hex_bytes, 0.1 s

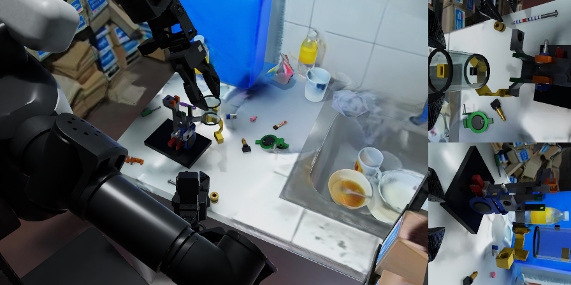R -54 991 743, 1 34 94, 100 -1 -1, 29. L -6 841 868, 42 86 -30, 49 6 87, 52. Camera 1068, 0 76 65, 100 0 0

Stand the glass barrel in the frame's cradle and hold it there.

800800800800800800AD284E7DC82A7FD81B842E34
